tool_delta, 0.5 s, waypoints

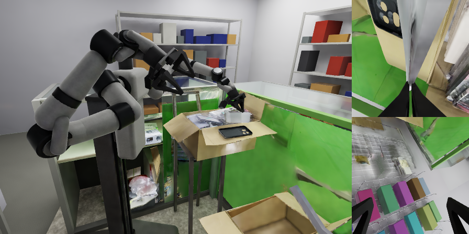R 29 92 546, 78 62 -11, 43 -40 81, 89. L 374 328 1004, 51 84 -18, -30 37 88, 3. Base. Camera 492, 0 34 94, 100 0 0

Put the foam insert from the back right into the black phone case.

L528476494527491489497 B500500500
